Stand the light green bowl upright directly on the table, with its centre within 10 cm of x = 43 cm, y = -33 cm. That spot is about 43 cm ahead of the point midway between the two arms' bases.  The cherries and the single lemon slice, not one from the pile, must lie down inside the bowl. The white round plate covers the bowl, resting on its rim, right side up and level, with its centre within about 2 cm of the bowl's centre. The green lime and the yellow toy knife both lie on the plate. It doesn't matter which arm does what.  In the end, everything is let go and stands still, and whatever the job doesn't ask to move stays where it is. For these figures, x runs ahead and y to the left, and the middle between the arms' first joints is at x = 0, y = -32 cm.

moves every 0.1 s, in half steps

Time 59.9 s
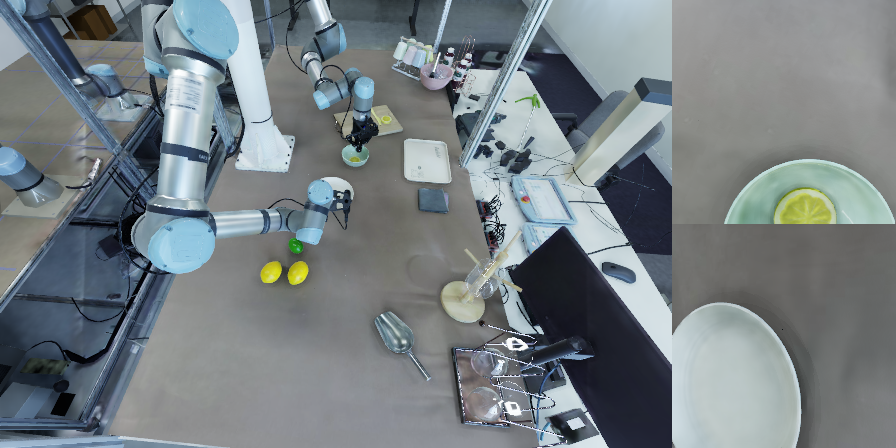C555 R486732435503586550495550414032 L523729518500600500405500467013

L495504490
L496504496
L497504497
L497504497
L499504499
L497504500
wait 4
L497514500
L499526501
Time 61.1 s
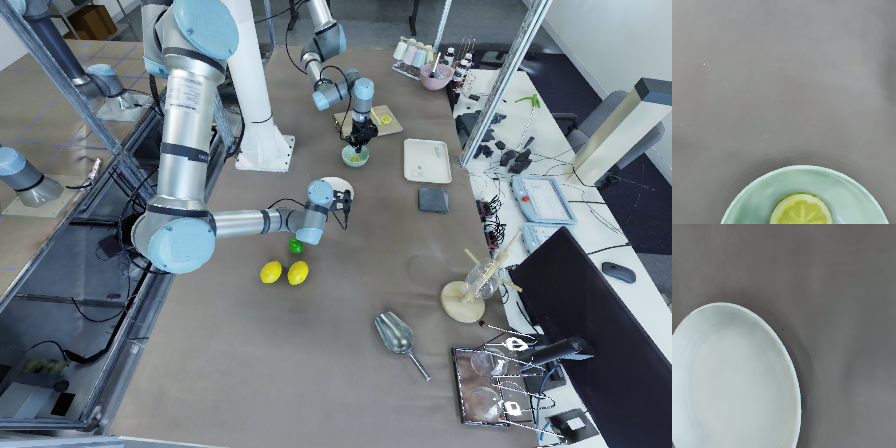C555 R486732435503586550495550414032 L523730517500600500405500467013

L499536501
L500544503
L500548503
L500552503
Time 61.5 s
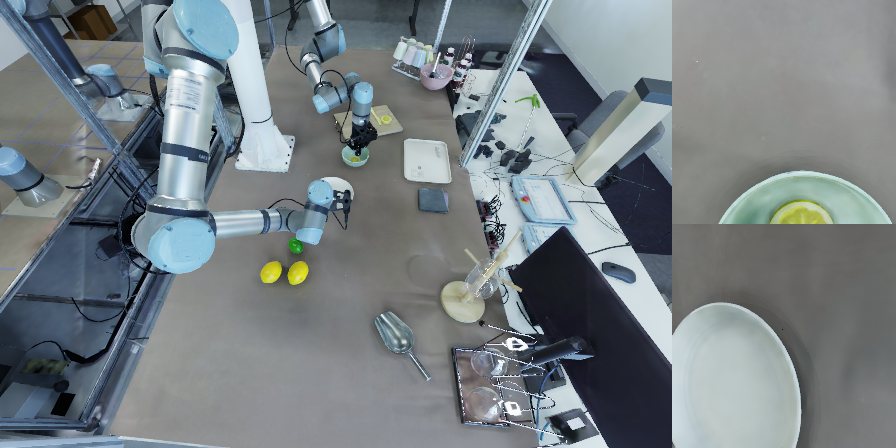C555 R486732435503586550495550414032 L523734517500600500405500468013

L500546503
L500544503
L500544503
L500544503
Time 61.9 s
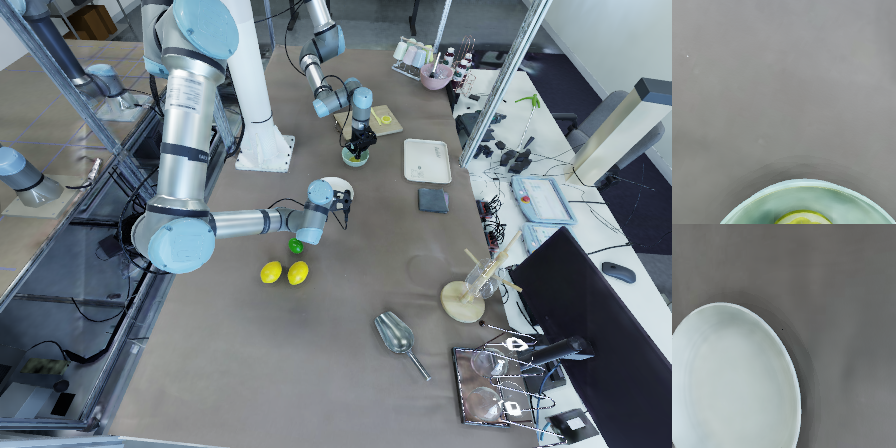C555 R486732435503586550495550414032 L523739517500600500405500468013

L500544503
L501538501
L501528501
L501518501
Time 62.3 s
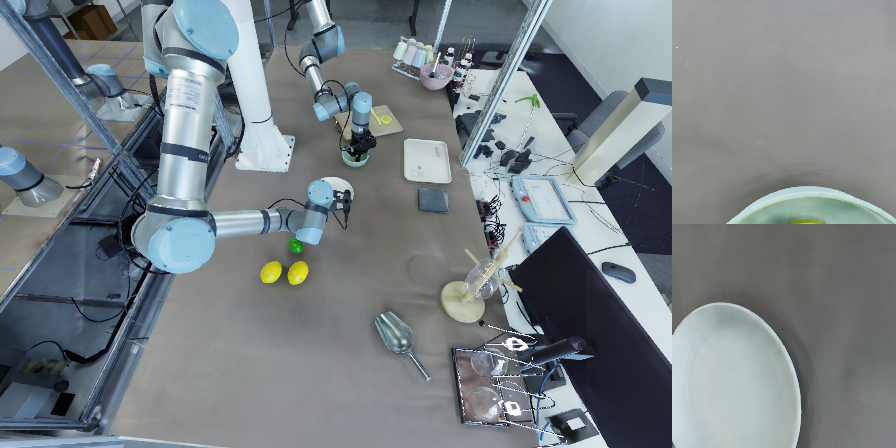C555 R486732435503586550495550414032 L523744518500600500405500467013

L500510500
L501504499500500500522
L501502499500500500522
L501500499500500500522
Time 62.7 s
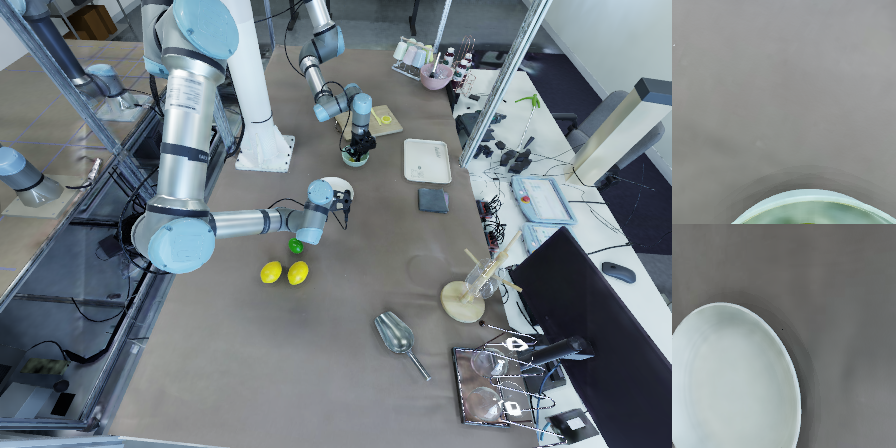C555 R486732435503586550495550414032 L523745518500600500405500467017

L500498500500500500522
L500498500500500500514
hold
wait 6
L500486500
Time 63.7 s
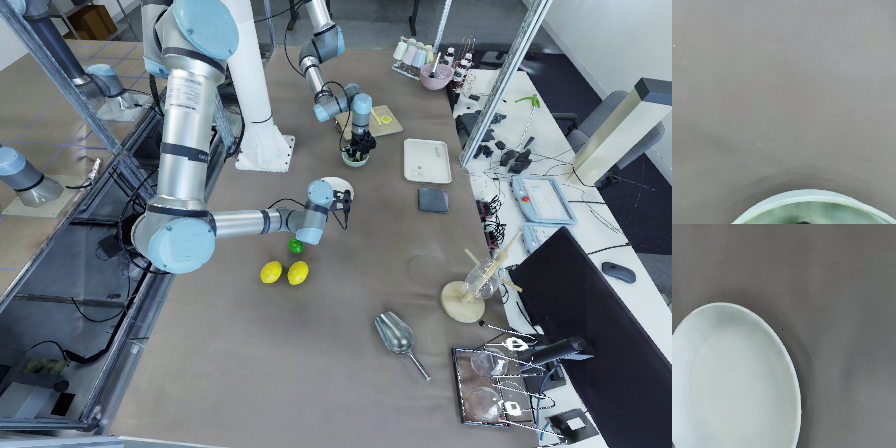C555 R486732435503586550495550414032 L523745518500600500405500467035

L500476500
L500464500
L501458501
L503454503
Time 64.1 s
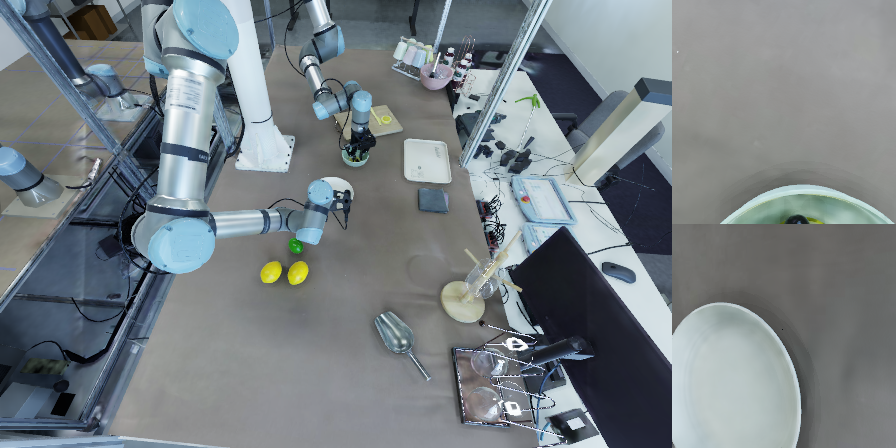C555 R486732435503586550495550414032 L522741517500600500405500468035

L504452504
L504452504
L504452504
L504454504
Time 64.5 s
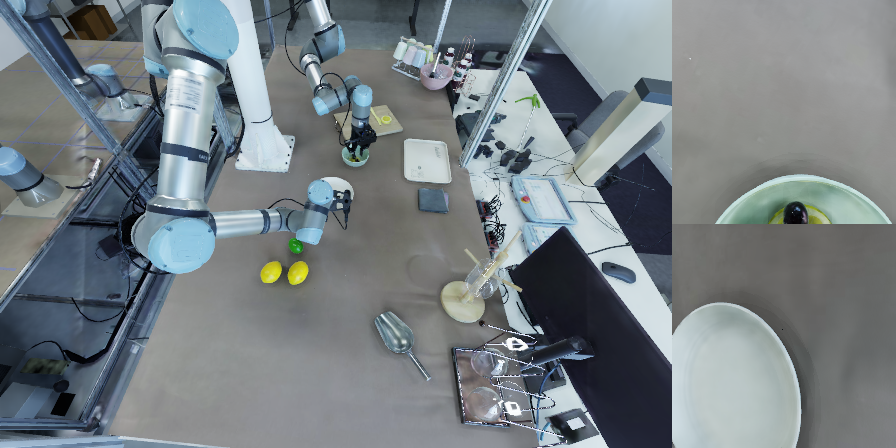C555 R486732435503586550495550414032 L522735517500600500405500468035

L504454504
L504454504
L504452504
L504452501
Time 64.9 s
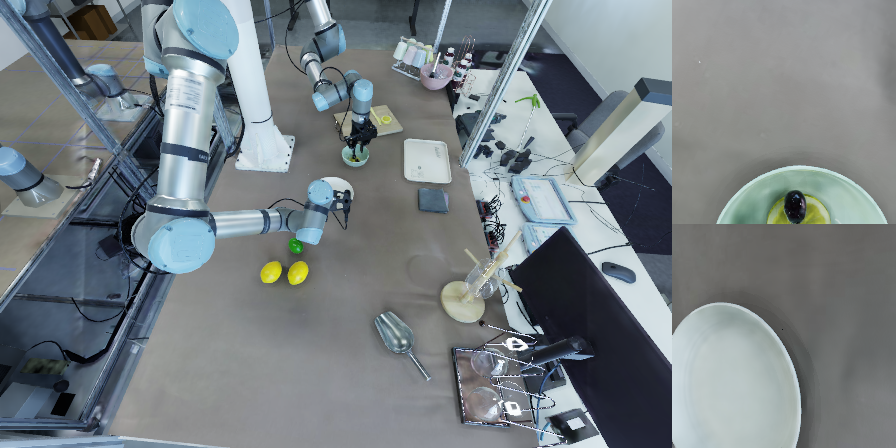C555 R486732435503586550495550414032 L522730517500600500405500468035

L504450501
L504460501
L503458500
L503458500
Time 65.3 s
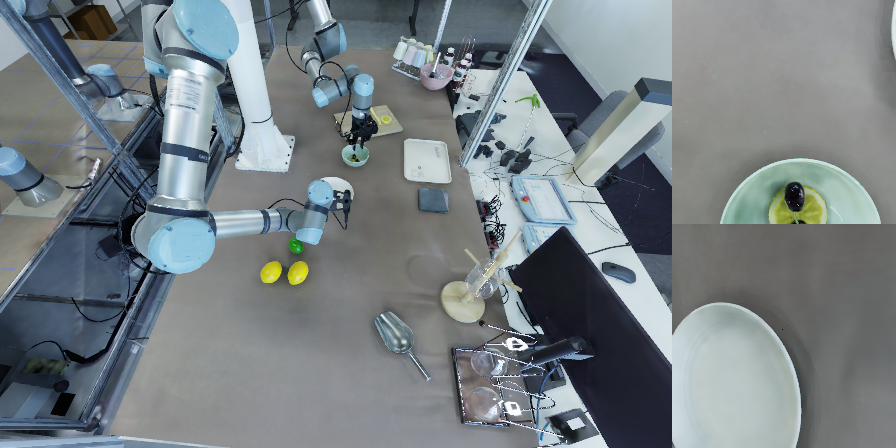C555 R486732435503586550495550414032 L522725518500600501405500467035

L503464500
L504472498
L504482498
L506490500
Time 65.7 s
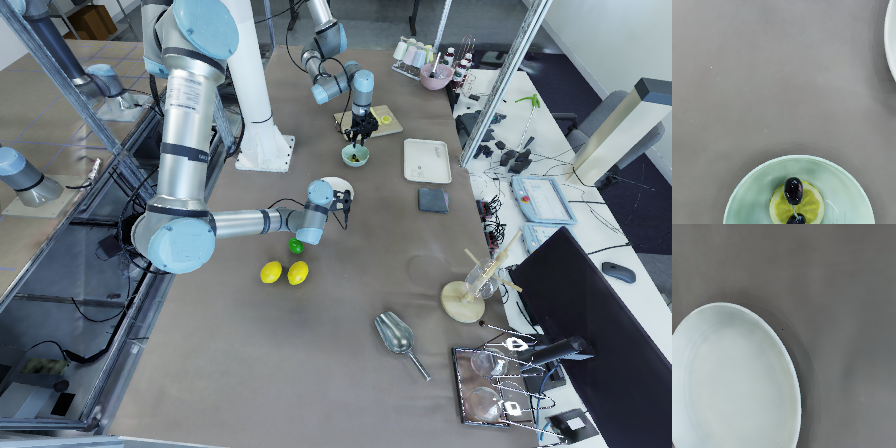C555 R486732435503586550495550414032 L522722517500600501405500467035

L504494501
L504496501
L503498500
hold
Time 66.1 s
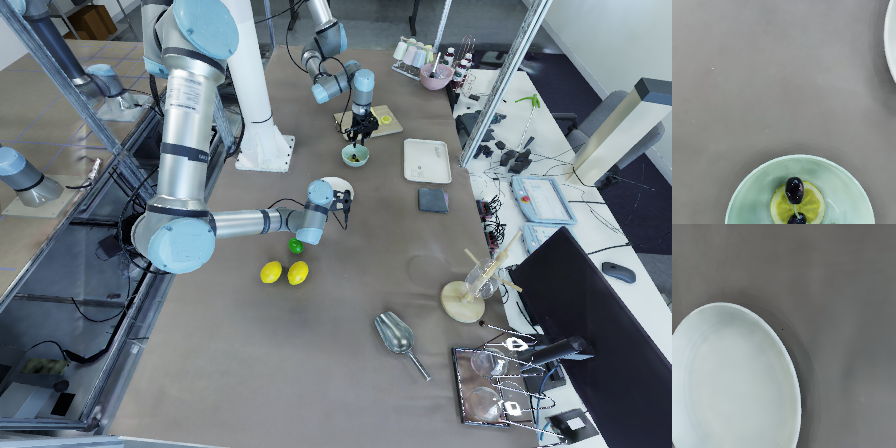C555 R486732435503586550495550414032 L523721517500600500405500467035

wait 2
L511506515
L534522558
L565544624
L598566705501502499500
L585558683
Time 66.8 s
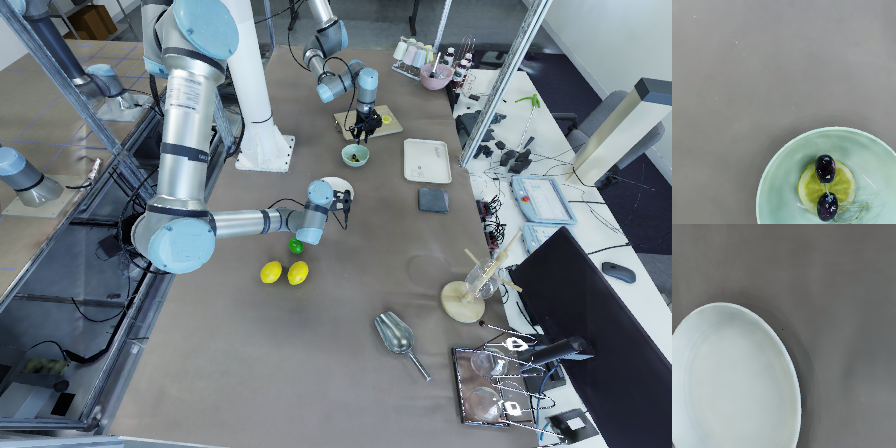C555 R486732435503586550495550414032 L529725529500600500405500468035

L601562740
L574546686
L585548745
L561534691
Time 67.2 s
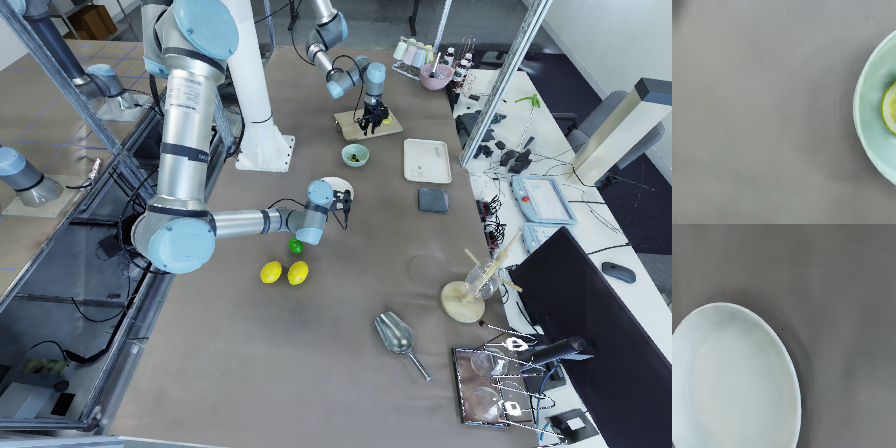C555 R486732435503586550495550414032 L540732555500600501405500468035

L569534752
L549524696
L550520748
L543512780
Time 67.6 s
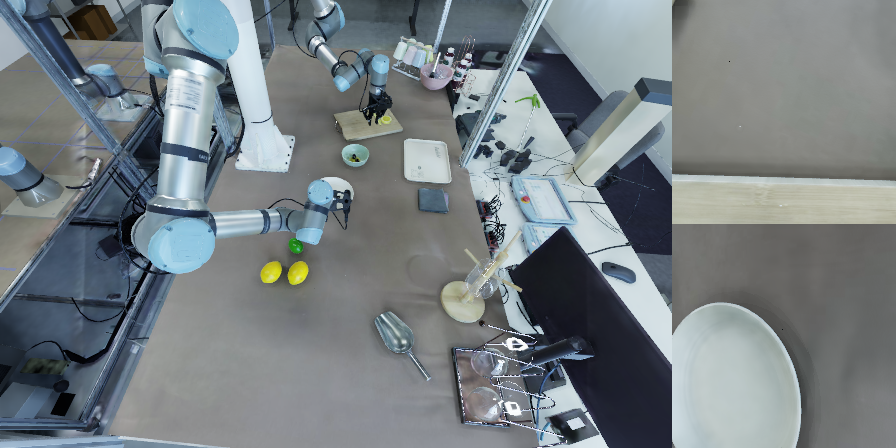C555 R486732435503586550495550414032 L547735581500600501405501468035

L531508731
L523500740
L512496716
L504494680
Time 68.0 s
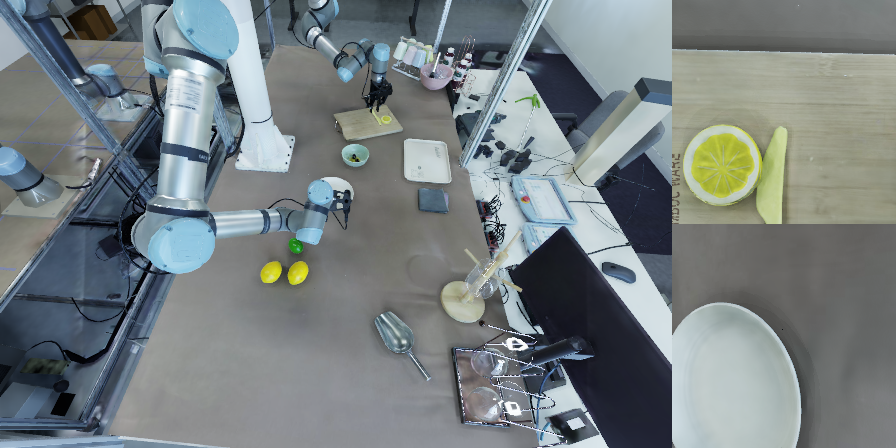C555 R486732435503586550495550414032 L550735610500600501405501468035

L500494627
L498496579
L499498543
L500498521
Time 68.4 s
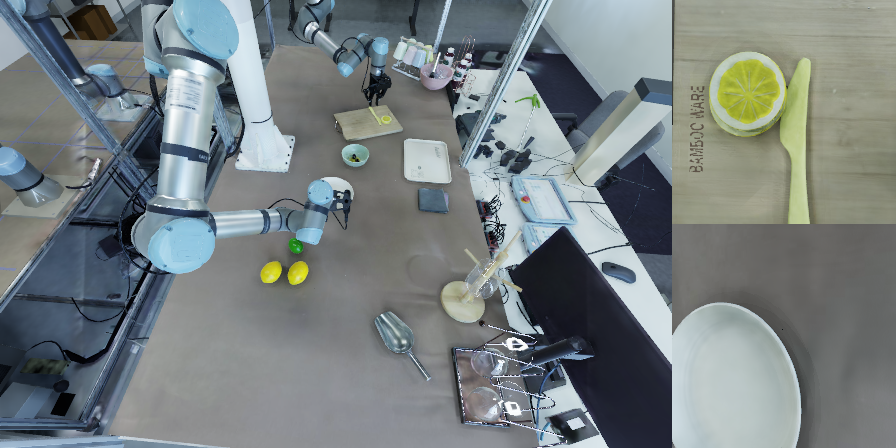C555 R486732435503586550495550414032 L550735622500600501405501468035

L499500510
L500500506
L499500504
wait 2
R506508505
R510518509
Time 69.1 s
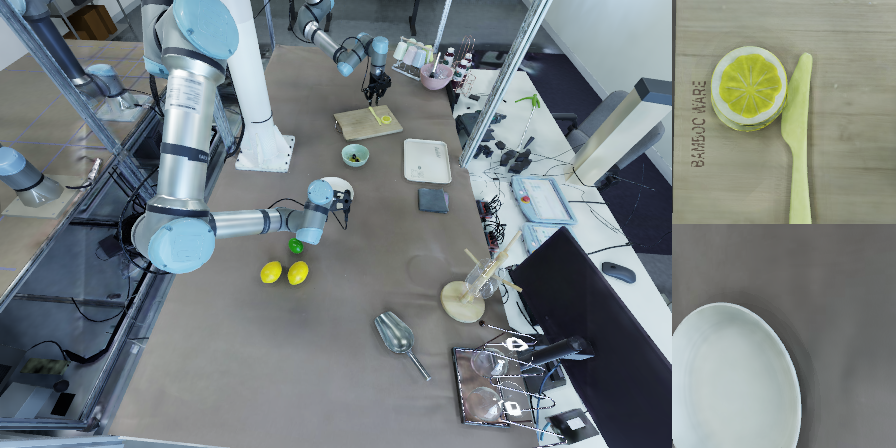C555 R486733435503586550495550414032 L550735623500600501405501468035

R515528516
R512526514
R512530516
R514532518
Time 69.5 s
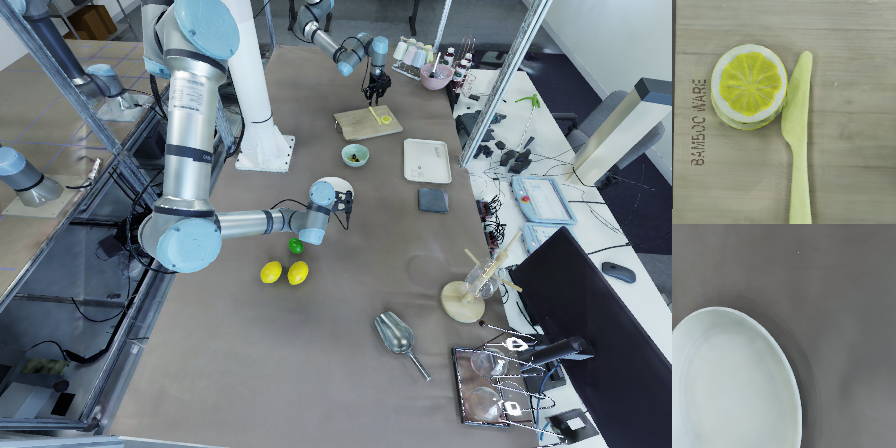C555 R488736437503586550495550414032 L550735623500600501405501468035

R515536519
R517536520
R514538521
R512538522
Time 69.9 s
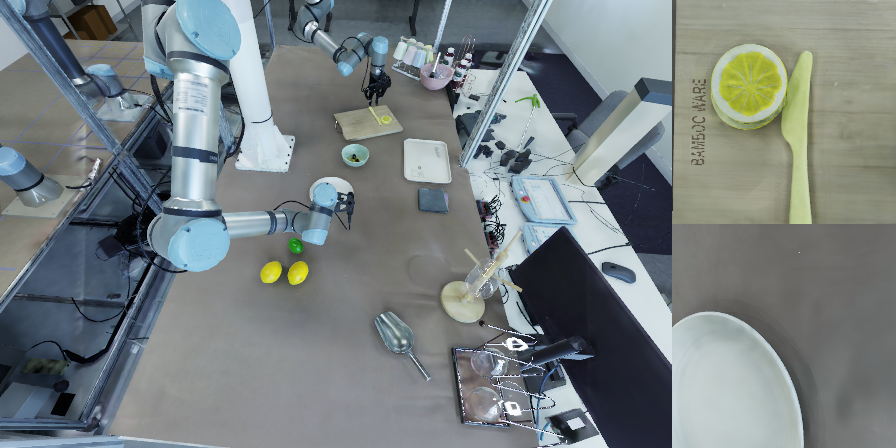C555 R490740439503586550495550414032 L550735623500600501405501468035

R510538522
R507538522
R504532520
R502526515
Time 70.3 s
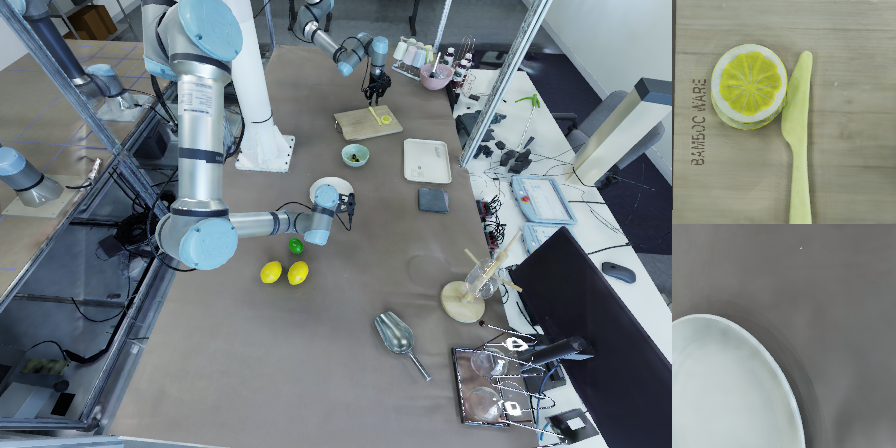C555 R491744441503586550495550414032 L550735623500600501405501468035

R502516510
R500510506
R500506503500500500468
R499504501500500500468
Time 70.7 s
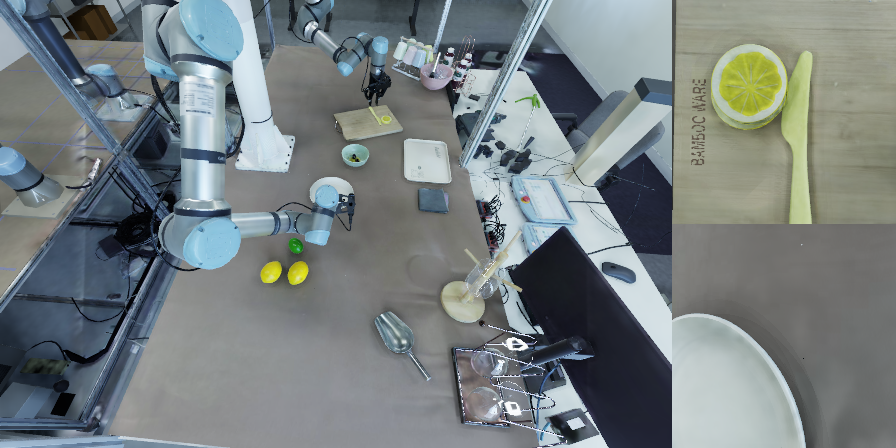C555 R491746442503586550495550414032 L550735623500600501405501468035

R499502501500500500468
hold
R500500500500500500478
R500500500500500500493
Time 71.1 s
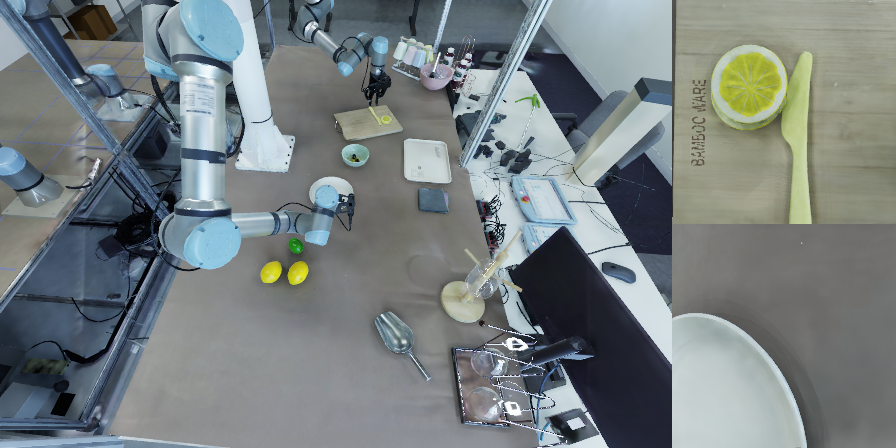C555 R491746442503586550495550414004 L550735623500600501405501468035

hold
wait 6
R500488500
R500476500
R500464500
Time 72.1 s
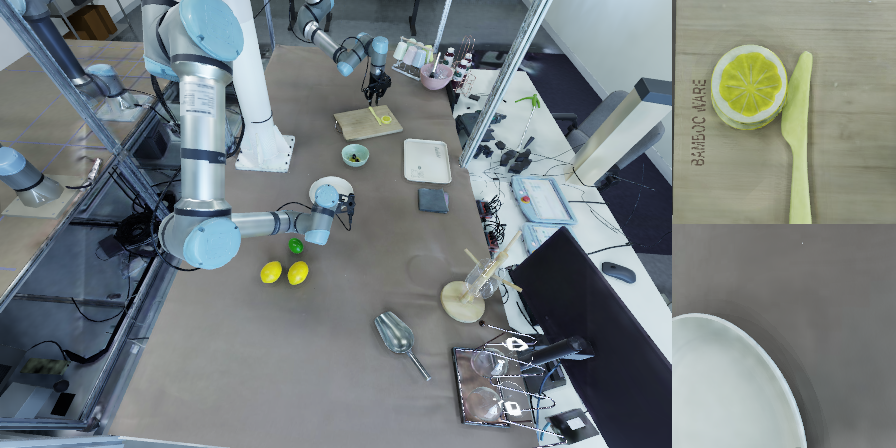C555 R491745442503587550495550414004 L550735623500600501405501468035

R500462500
R500458500
R500456500
R500454500
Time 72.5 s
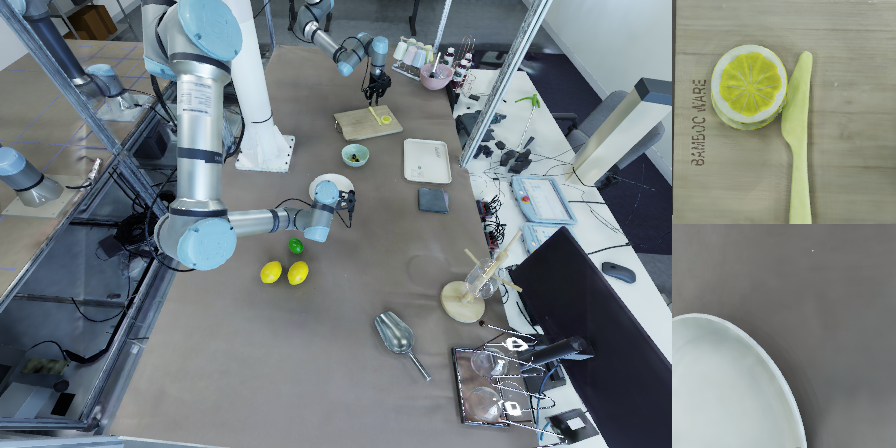C555 R491740443503587550495550414004 L550735623500600501405501468035

R500450500
R500448500
R500448500
R501458499
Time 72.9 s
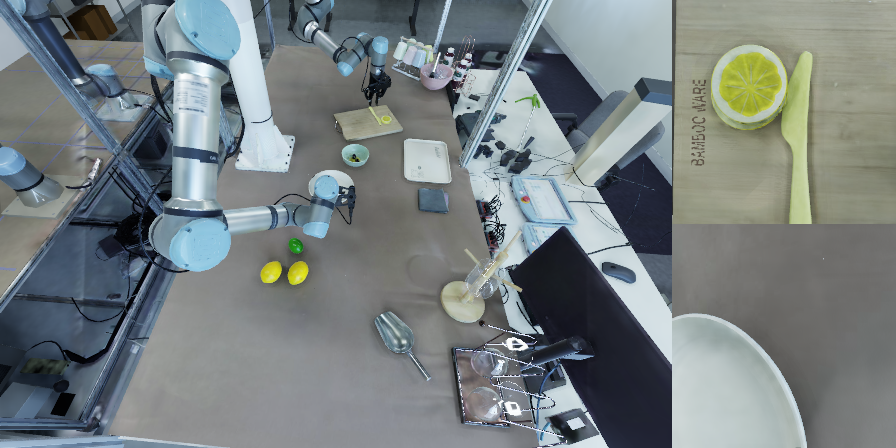C555 R491735443503587550495550414004 L550735623500600501405501468035

R501458499
R500456497
R499452499
R499450499
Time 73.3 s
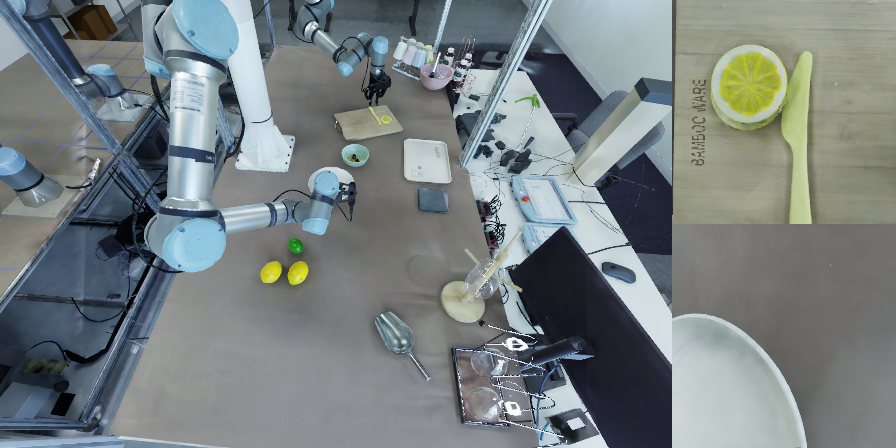C555 R491730442503587550495550414004 L550735623500600501405501468035

R500448500
R500452500
R500452500
R500452500
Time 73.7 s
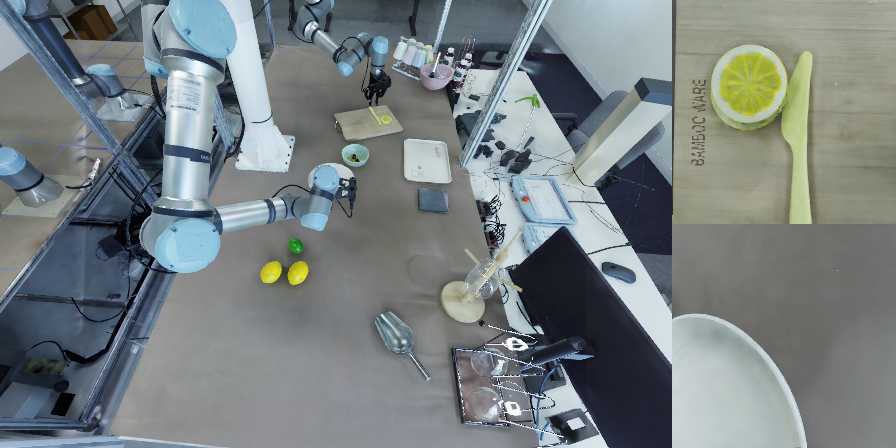C555 R491724442503587550495550414004 L550735623500600501405501468035

R500458500
R500468500
R499478499
R499486499
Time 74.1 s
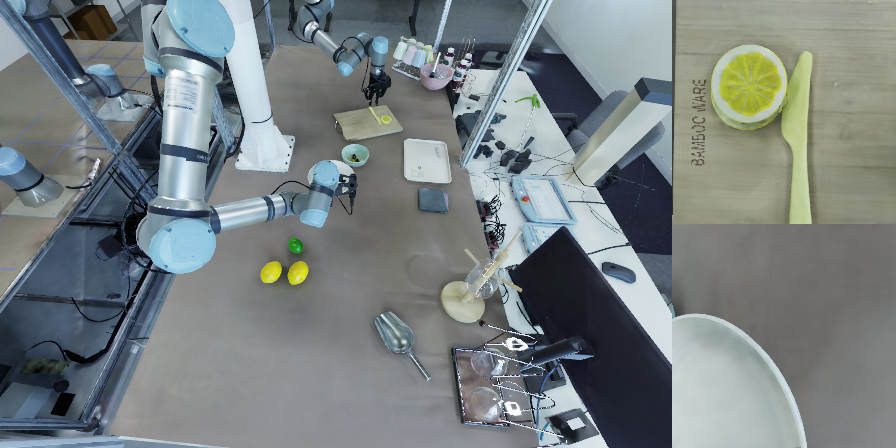C555 R491720442503587550495550414004 L550735623500600501405501468035

R499492499
R500494500
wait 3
R510504512
R536514549
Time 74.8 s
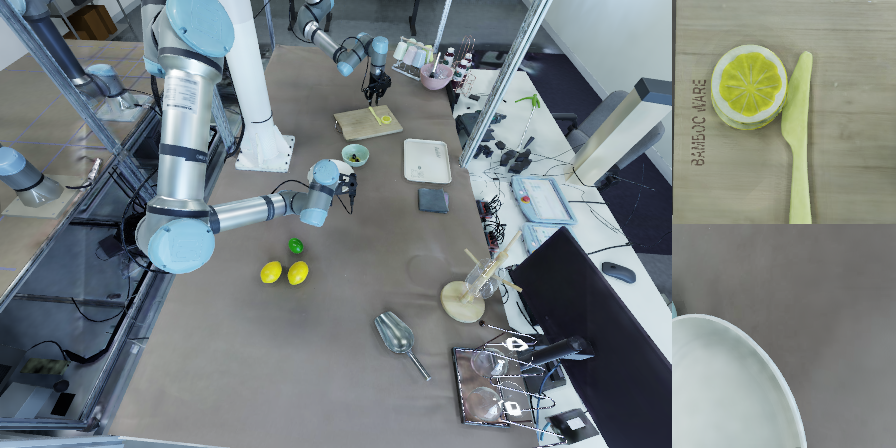C555 R491720443503587550495550414004 L550735623500600501405501468035

R572526606
R609538669
R634538730
R611528696
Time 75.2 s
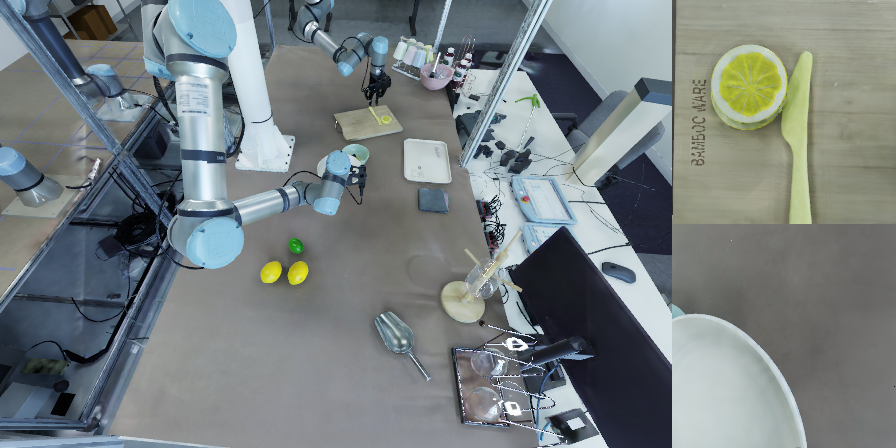C555 R502723460503586550495550414004 L550735623500600501405501468035

R614518725
R606504734
R581500687
R571492684
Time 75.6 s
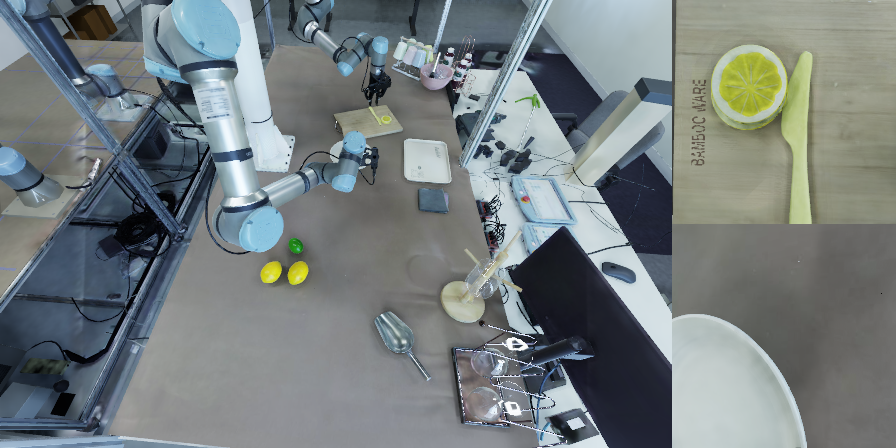C555 R515724485503586550495550414004 L550735623500600501405501468035

R551490646
R535492605
R522496568
R512498538
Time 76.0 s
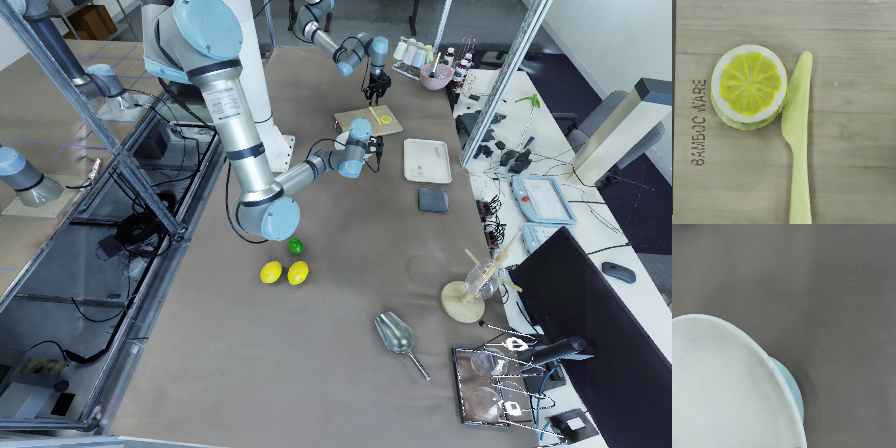C555 R520723499503586550495550414004 L550735623500600501405501468035

R505500518
R502502510
R500502506
R499502504
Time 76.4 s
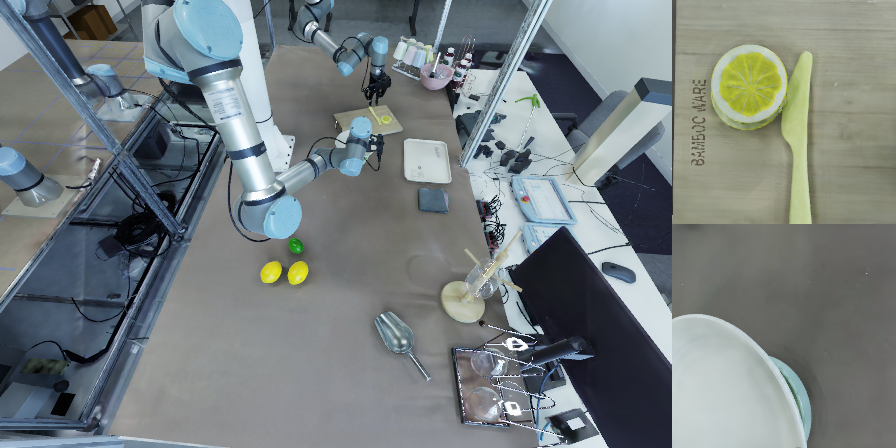C555 R520723501503587550495550414004 L550735623500600501405501468035

R500502503
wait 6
R499514501
R499526501
R499528501
R500536500
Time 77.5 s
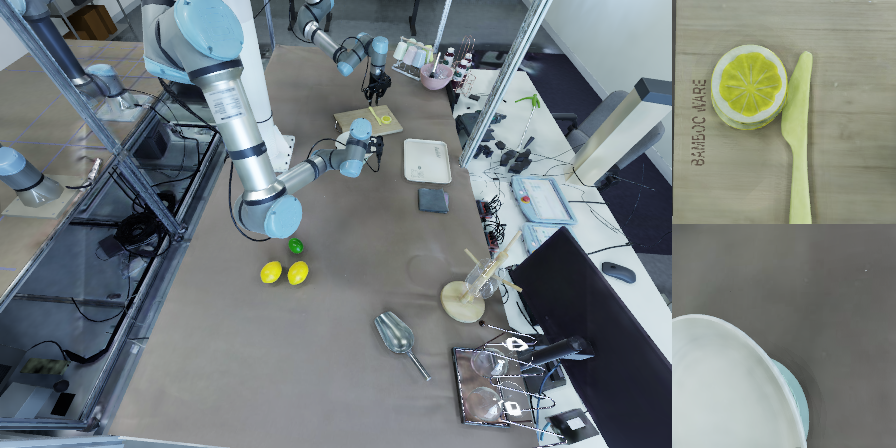C555 R520726501503587550495550414004 L550735623500600501405501468035

R500540500
R500534500
R500526500
R500518500
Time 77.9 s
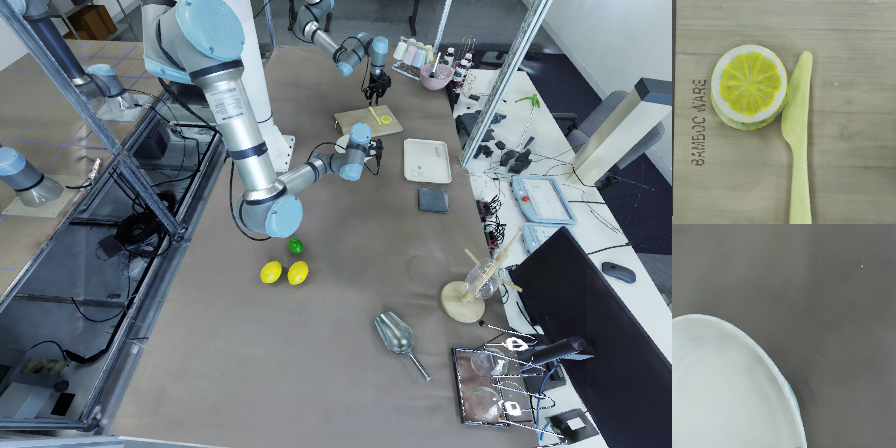C555 R520730501503587550495550414004 L550735623500600501405501468035

R500512500
R500506500
hold
hold
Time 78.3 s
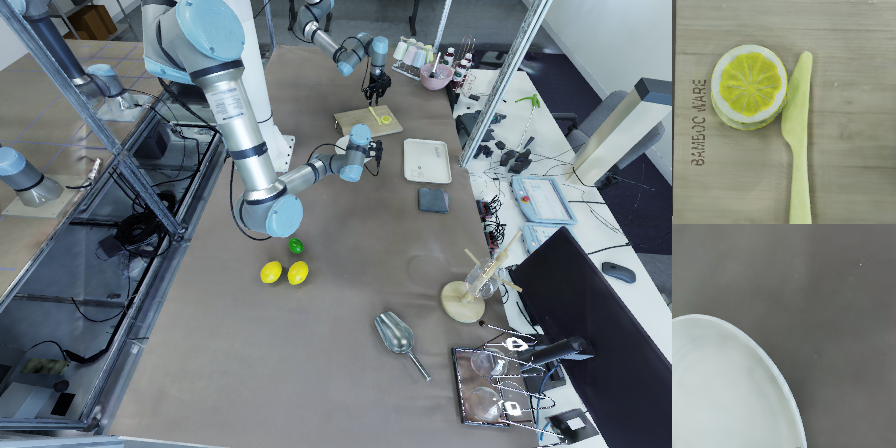C555 R520731501503587550495550414004 L550735623500600501405501468035

R500500500500500500524
R500500500500500500524
R500500500500500500524
R500500500500500500524
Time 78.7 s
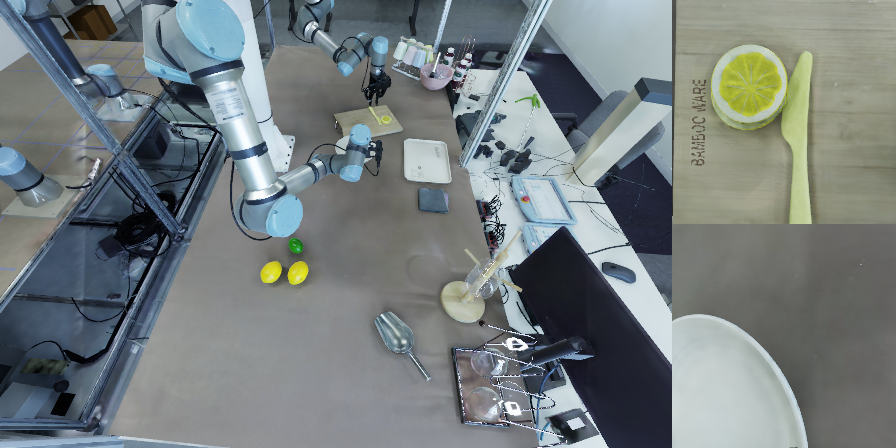C555 R520731501503587550495550414019 L550735623500600501405501468035

R500500500500500500516
hold
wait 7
R500488494
R499478489
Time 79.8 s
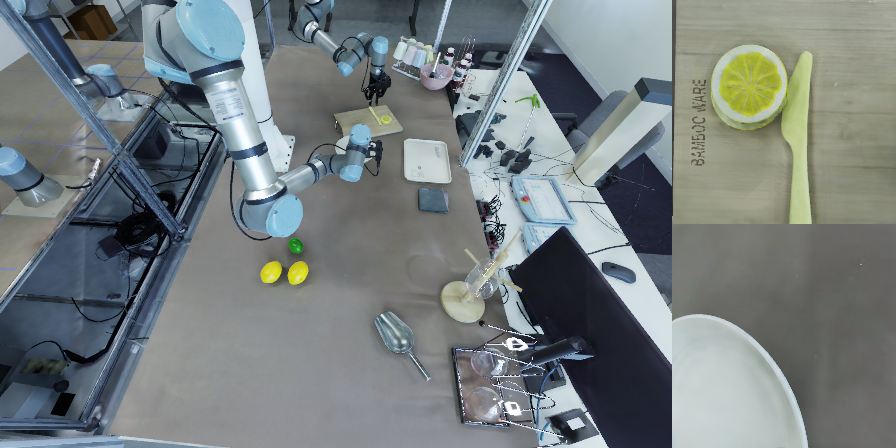C555 R520731501503587550495550414028 L550735623500600501405501468035

R499466483
R500458479
R499464480
R499460483500500500540
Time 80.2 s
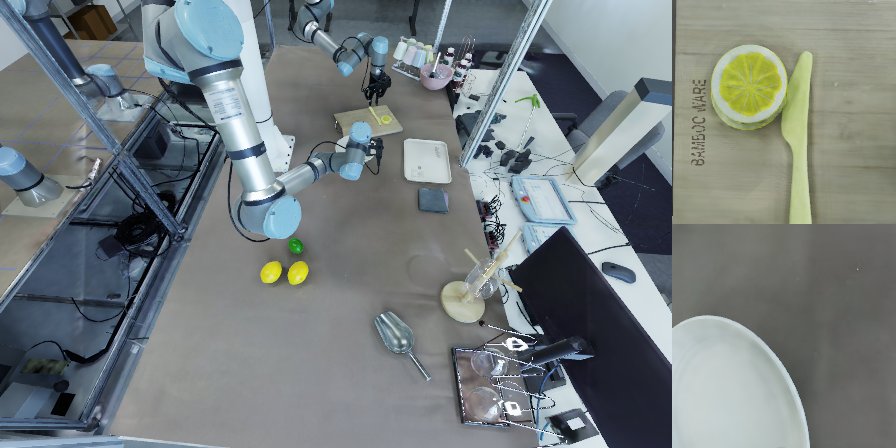C555 R520727499503587550495550414028 L550735623500600501405501468035

R499460486500500500540
R499456489500500500540
R499452489500500500540
R501450490500500500540
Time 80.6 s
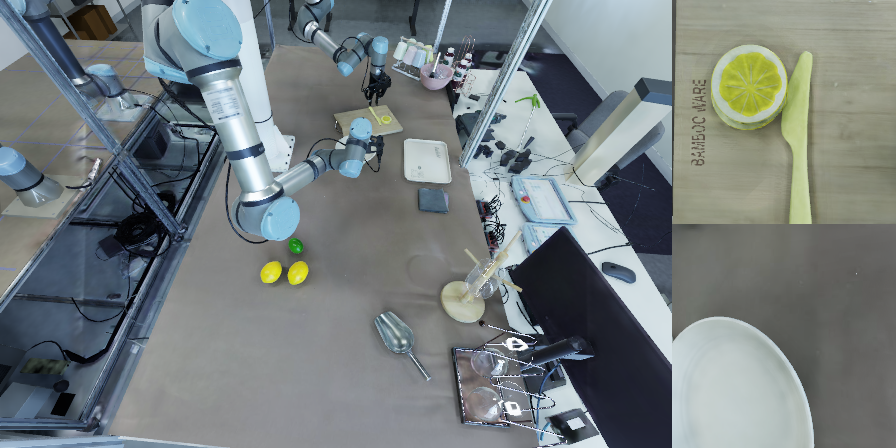C555 R520722498503587550495550414060 L550735623500600501405501468035

R501450490500500500525
R499448489500500500511
R501460490500500500510
R500458492
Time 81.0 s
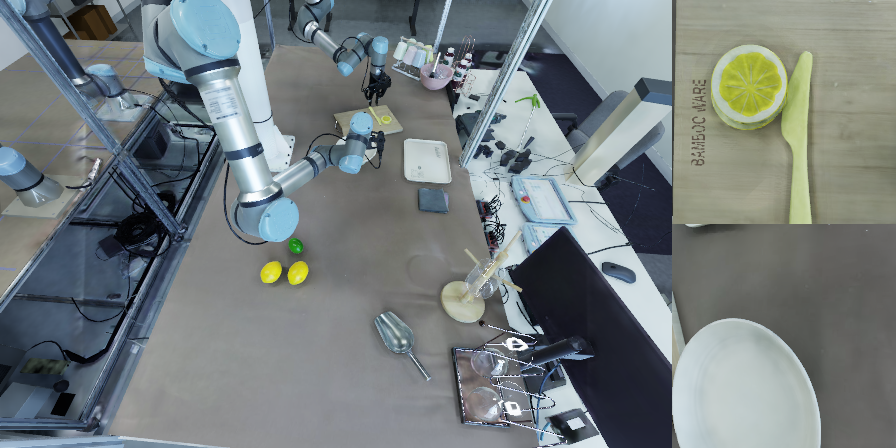C555 R520716497503587550495550414078 L550735623500600501405501468035

R500458494
R501454496
R500460497
R500470497
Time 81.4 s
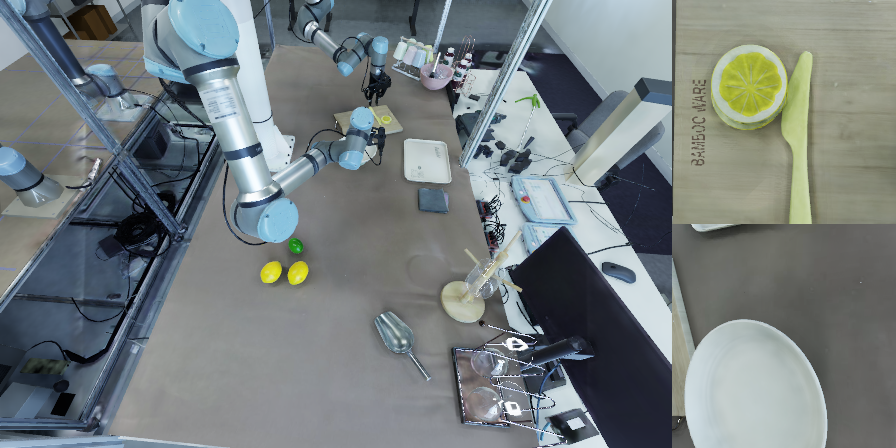C555 R520711497503587550495550414078 L550735623500600501405501468035

R500482497
R500490497
R500494497
R501496499
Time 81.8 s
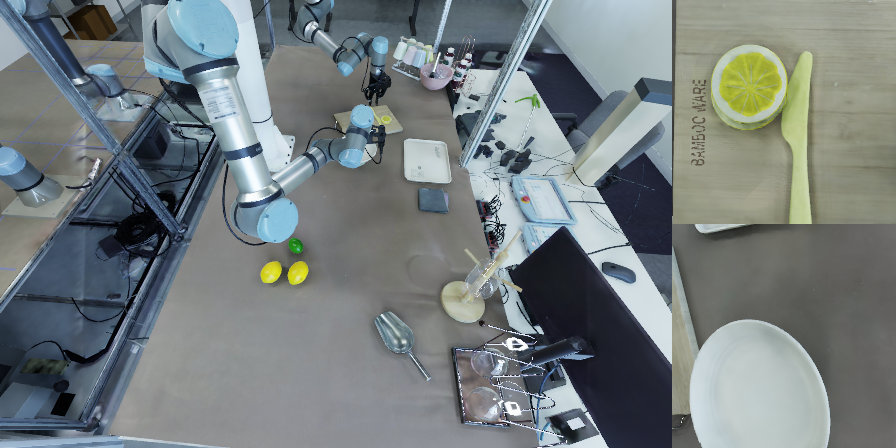C555 R520710497503587550495550414078 L550735623500600501405501468035

R501496499
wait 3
R492508490499502501500
R473530464495510506500
R438562425489522512500
R398596377483534519500
R356620328474548525500
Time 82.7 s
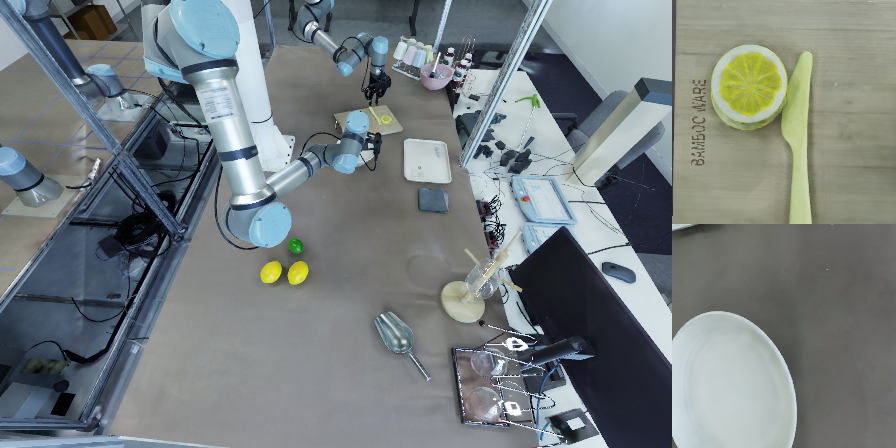C555 R514716489502589546486546412078 L550735623500600501405501468035

R376598354478540521500
R351602322474548522500
R327594292470554524500
R359572328474544520500
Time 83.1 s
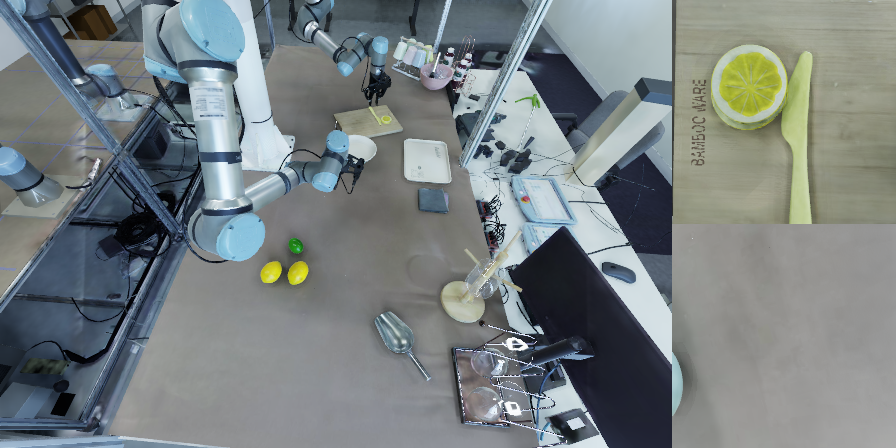C555 R497728467502593536465534413078 L550735623500600501405501468035

R336564297468552520500
R324544278464556519500
R358530320471546514500
R349512300467550513500
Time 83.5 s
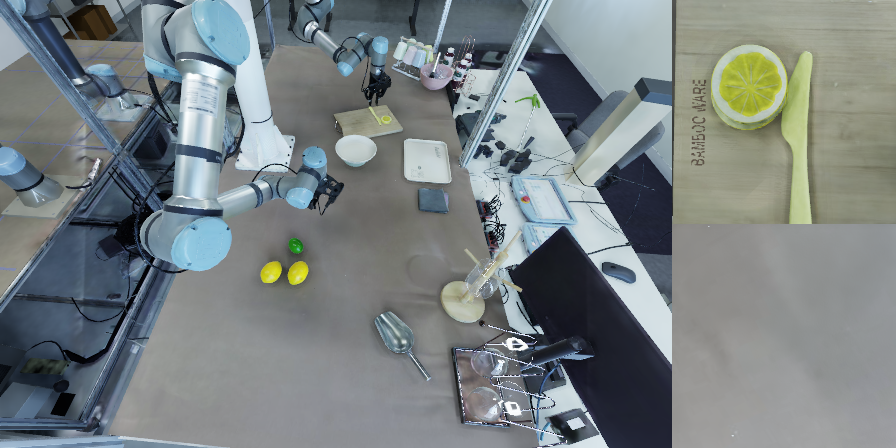C555 R477735443501597523445520419078 L550735623500600501405501468035

R352492295466550510500
R353474290464552507500
R364460298465548506500
R388454328468542503500
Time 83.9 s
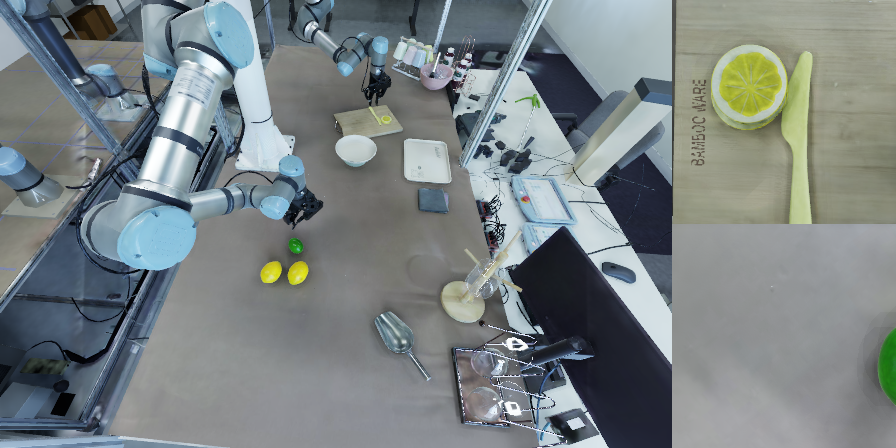C555 R460733419500600509428506430078 L550735623500600501405501468035

R419460372476530503500
R449470416483520501500
R471482452492512500500
R485490475494506500500
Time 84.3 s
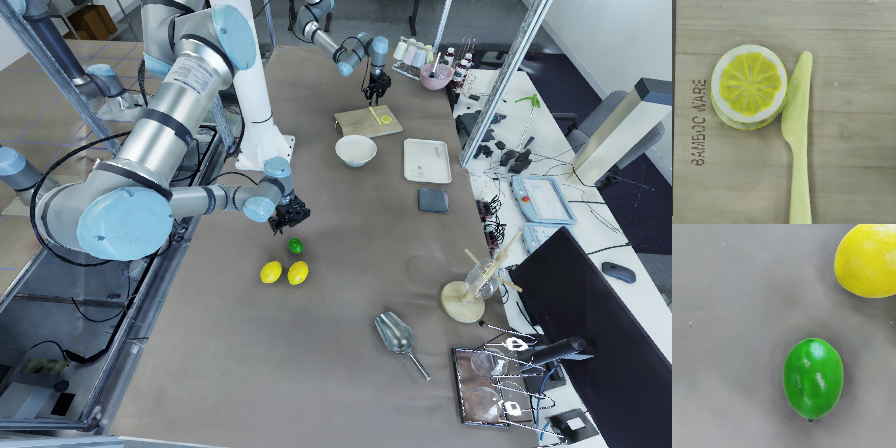C555 R453729407500600501422501438078 L550735623500600501405501468035

R492496488
R495498493
R498500496
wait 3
L502510491
L505518486
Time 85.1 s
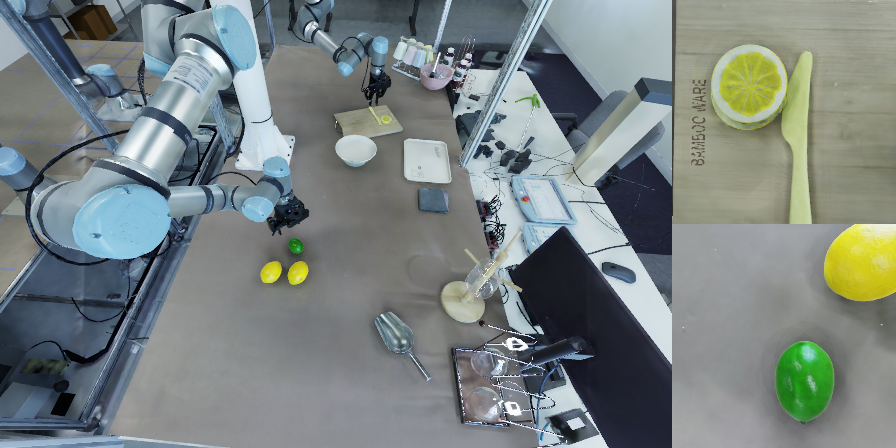C555 R452729406500600500421500439078 L550735623500600501405501468035

L506528478
L506530476
L506534476
L506538476
